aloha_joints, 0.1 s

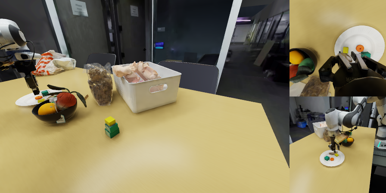R joints 29 32 24 -96 -17 116 84, 424 474 67, -8 -14 -99, 41 90 -16, 47. Camera 153 -347 341, 79 40 -46, 44 -90 -2
[0.504, 0.565, 0.416, -1.667, -0.305, 2.022, 1.462, 0.53]

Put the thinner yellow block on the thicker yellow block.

[0.522, 0.577, 0.401, -1.662, -0.326, 2.046, 1.489, 0.54]
